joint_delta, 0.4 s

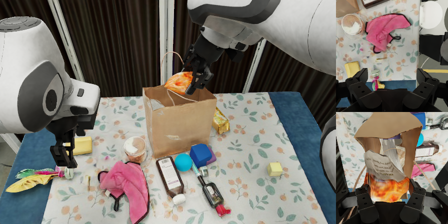R joints 30 6 -18 -111 31 113 31, 542 -23 305, -10 43 -90, -97 -23 0, 60. L joints 0 -40 1 -154 0 112 45, 325 253 290, -3 0 -100, -100 -1 3, 85. Camera -9 29 818, 65 0 -76, 0 -100 0

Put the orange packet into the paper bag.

R499508500507501500498470
